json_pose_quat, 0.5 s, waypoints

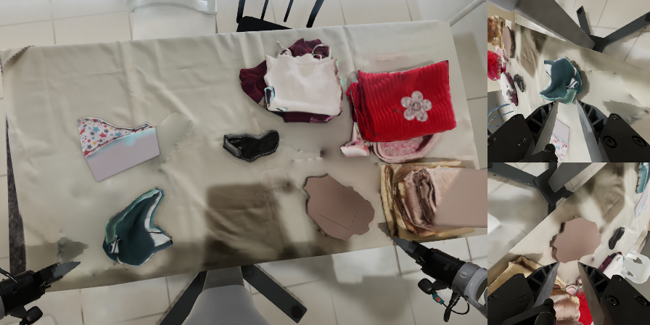R 114 -479 151, 43 38 -82, 53 64 56, 29. L 160 365 151, 20 -57 -80, -37 71 -60, 28. Camera 284 -33 901, 11 -7 -99, -11 -99 6
{"right": {"position": [0.114, -0.479, 0.151], "rotation": [0.140, 0.335, 0.894, 0.263], "gripper": 0.029}, "left": {"position": [0.160, 0.365, 0.151], "rotation": [0.038, -0.213, 0.924, -0.316], "gripper": 0.028}}

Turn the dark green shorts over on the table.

{"left": {"position": [0.160, 0.364, 0.154], "rotation": [0.038, -0.212, 0.924, -0.316], "gripper": 0.029}}
